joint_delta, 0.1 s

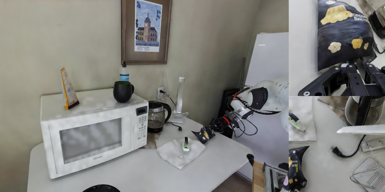R joints -68 81 -5 -49 57 86 -5, 516 407 36, -67 60 -44, 24 73 64, 13. Camera -598 211 599, 77 56 -30, 60 -80 4

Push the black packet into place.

R490515500521498481531487
